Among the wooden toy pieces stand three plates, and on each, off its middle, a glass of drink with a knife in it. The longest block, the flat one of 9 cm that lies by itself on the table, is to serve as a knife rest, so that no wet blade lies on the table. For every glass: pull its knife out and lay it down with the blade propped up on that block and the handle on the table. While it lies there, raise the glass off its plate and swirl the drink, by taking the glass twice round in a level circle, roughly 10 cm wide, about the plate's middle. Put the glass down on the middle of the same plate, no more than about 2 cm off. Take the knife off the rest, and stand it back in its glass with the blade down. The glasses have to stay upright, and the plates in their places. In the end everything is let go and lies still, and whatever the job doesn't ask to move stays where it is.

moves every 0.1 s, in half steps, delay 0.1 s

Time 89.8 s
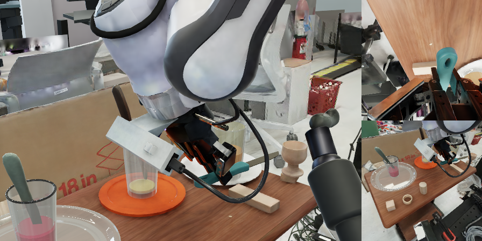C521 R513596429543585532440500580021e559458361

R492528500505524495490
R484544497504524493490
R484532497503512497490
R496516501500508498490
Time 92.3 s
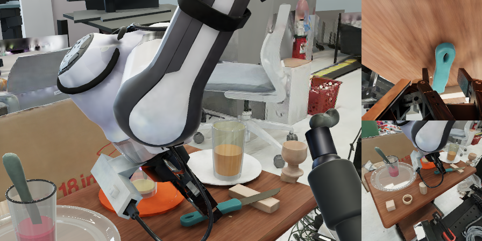C521 R510607428553581525458499591045e548468365

R495452493494496509500
R515444499489492520540
R530440505486490528540
R545438518485492531540
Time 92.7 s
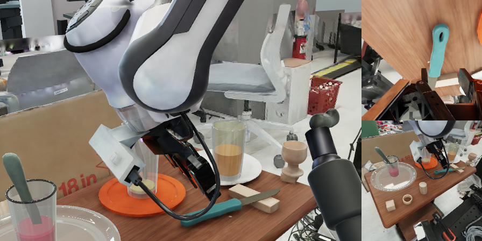C521 R511596429541588522453500588056e557460362

R543438528483492529532
R526450541487494520523
R516460547493498511514
R501474551498498502505
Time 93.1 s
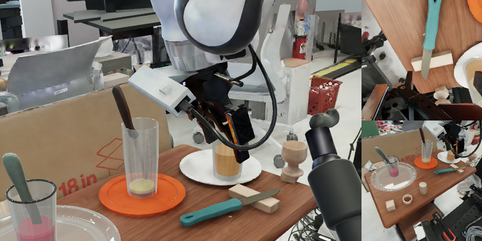C521 R518584438527595516450499587088e569452360

R498478555500498498500
R493482560501500494500
R493486558504500493500
R494492536501500494500
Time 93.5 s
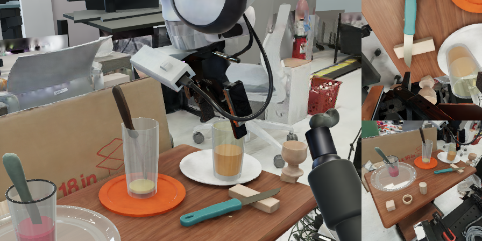C521 R517580449529594517450500586088e568454363

R497496530501500496500
R500494529
R498492536500498498500
R498496526
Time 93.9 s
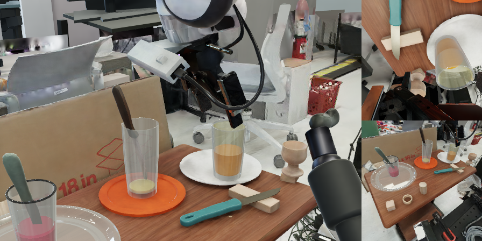C521 R517579456531593518449500586088e566457366

R498498518
R500496516
R500496516500500502500
R501498515
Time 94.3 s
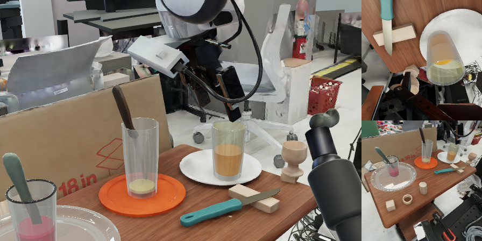C521 R517578459531593518449500586088e566458368

R501498515500498502500
R499500514498498502500
R500500510
R499500504
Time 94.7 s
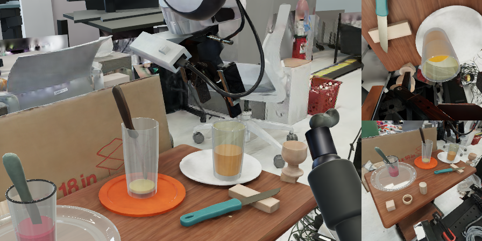C521 R517577462529594518448500585088e566458369

hold
hold
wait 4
R507524506
R514546511
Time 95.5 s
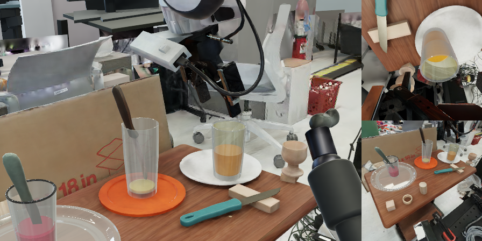C521 R517578462530594517448501585088e565459370

R517558514
R515550514
R510530508
R507524506
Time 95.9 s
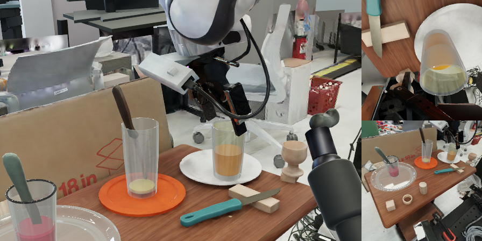C521 R520588464530594517448501585088e564462373

R505518505502500502463
R503512505502500502463
R502506502502500500466
R500502500500500500476
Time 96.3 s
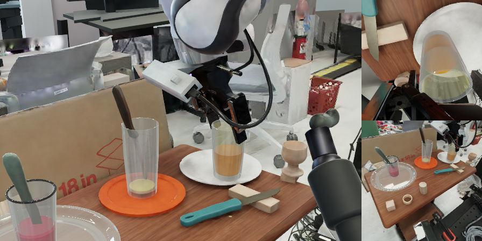C521 R521591464529594517448500586066e564463374

R500502500500500500485
R500502500500500500486
R500494500500500500486
R500486500
R502468492
R503454484
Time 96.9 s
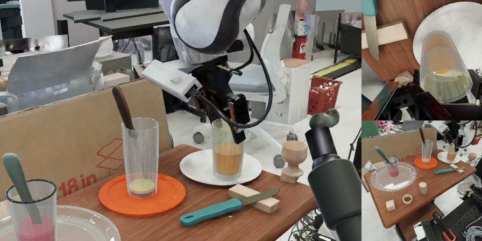C521 R521589464529594518448500586065e565462373

R507462479
R507480479
R505496489
R499496496
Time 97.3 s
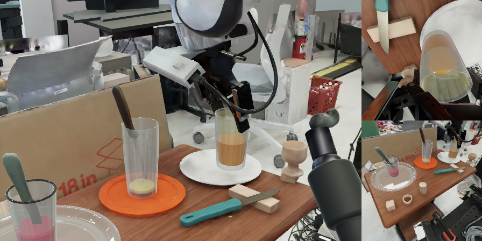C521 R522584461529594517448500586065e566459370

R500494502
hold
hold
hold
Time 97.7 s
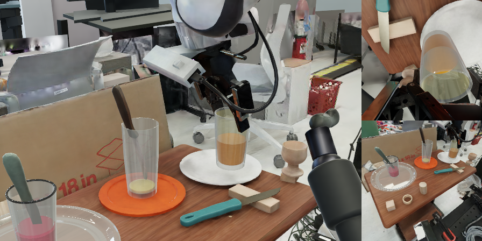C521 R522583461529594518448500586065e567459370

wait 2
R515500505
R530500513
R544500534
R544500553
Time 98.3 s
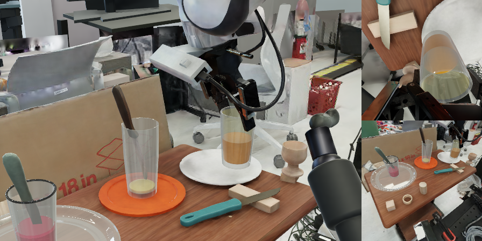C521 R527583464529594517449500586065e568459371

R528502568
R510504574
R484504570
R471500567
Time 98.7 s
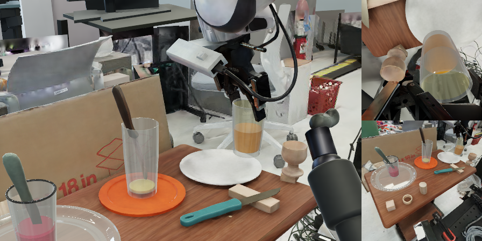C521 R531583478529594518448500586065e568464377

R449500554
R439502542
R431502517
R429500505
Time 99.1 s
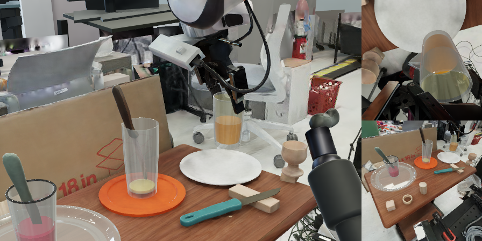C521 R519583486529594518448500585065e562472382

R435500481
R438502466
R456502447
R471500438
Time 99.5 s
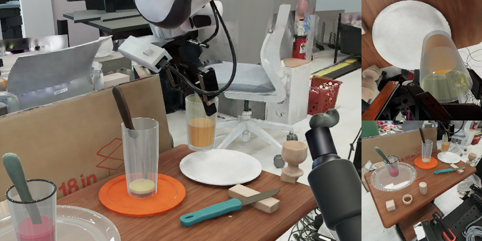C521 R506583479529594517448500586065e558474381

R499498432
R513498431
R536502438
R549502447
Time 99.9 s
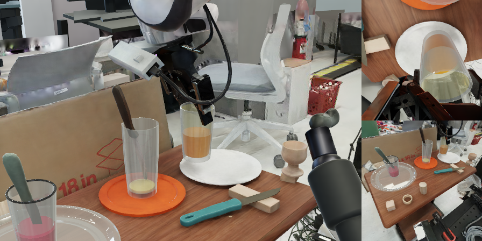C521 R508583465529594517448501586065e560466375

R563502467
R569502483e525466471
R570502506e520478484
R565500519
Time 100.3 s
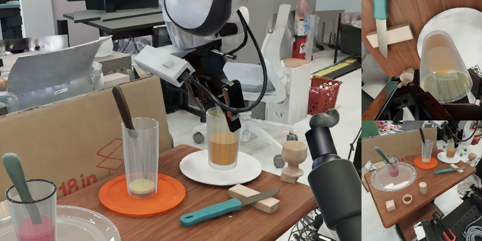C521 R522583461529594517448500586065e566460370

R552500540
R545500555
R522502568
R504504573
